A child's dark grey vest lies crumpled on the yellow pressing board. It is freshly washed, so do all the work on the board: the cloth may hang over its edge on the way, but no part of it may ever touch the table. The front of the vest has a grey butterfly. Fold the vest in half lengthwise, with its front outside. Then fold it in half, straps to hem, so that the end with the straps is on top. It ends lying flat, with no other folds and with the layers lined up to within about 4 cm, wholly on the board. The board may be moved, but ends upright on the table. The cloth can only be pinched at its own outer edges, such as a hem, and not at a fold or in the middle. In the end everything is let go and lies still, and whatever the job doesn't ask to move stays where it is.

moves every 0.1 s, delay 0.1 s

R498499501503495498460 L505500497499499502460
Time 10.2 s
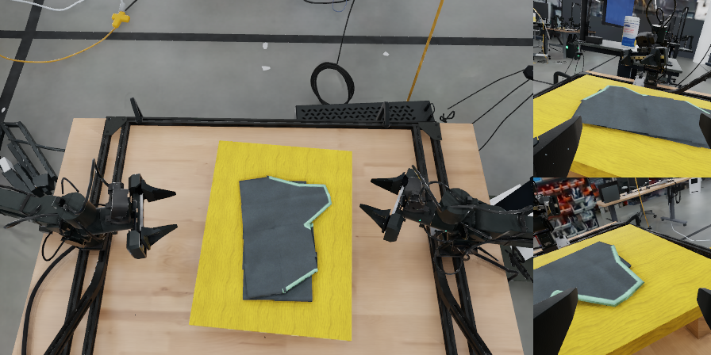C565 R559717342411518542545523586080 L451706329599501517517483403080

R496499501505490496460 L510500494499499504460
R493496501509482494466 L517497491498498507466
R491495501512477492486 L521496488498497510485
R491494502514475492495 L524497485497497511495
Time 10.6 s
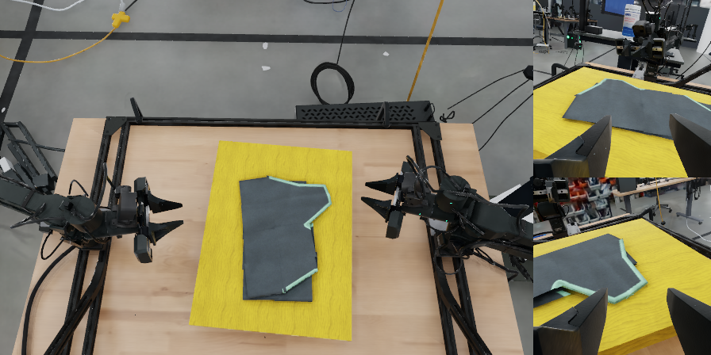C565 R557716344406522525528511595035 L457706325598511518520482404034

R491495501514474492500 L524499486497496511500
R491495502513474492500 L525500486497497511500
R491495502513474491500 L525500485497497511500
R491496503514474491500 L525500486497497511500
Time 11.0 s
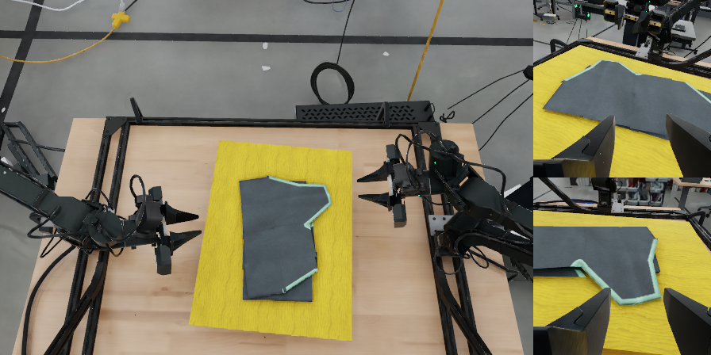C565 R553715345406533496493492599035 L467707319593528522527483405034

R492497503513474491500 L524500486497497511500
R492496503513475492500 L525499486497497511500
R492497503513475491500 L525499485497497511500
R492497503514474491500 L524499485497497511500
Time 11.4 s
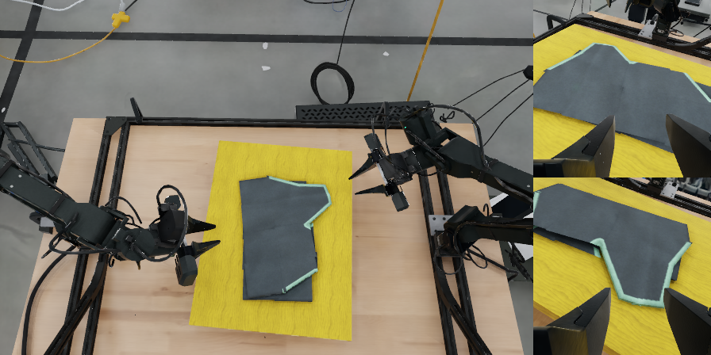C565 R550714346417548471457479588035 L477707313586544525534485407034

R492497503514475491500 L524499485497497511500
R492498503514475491500 L524500485498497511500
R492497504514475491500 L525500485497497511500
R493498504514474491500 L525501485497497511500
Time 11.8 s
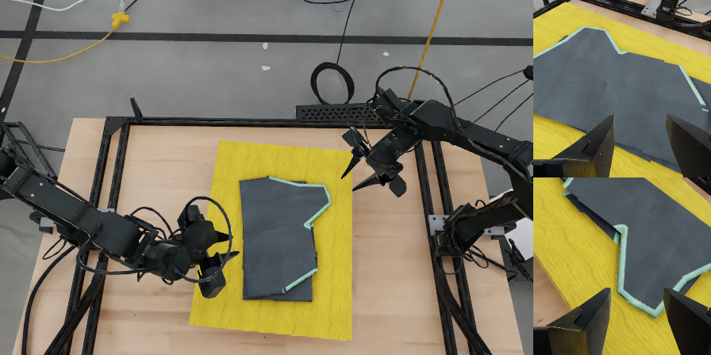C565 R547713347439565455426473561035 L486708307577558527541488409034

R493500504514474491500 L526503485497497512500
R492504504513475491500 L530508485497497511500
R491506504513475491500 L533512484497497511500
R491509504514475491500 L534515484497497511500
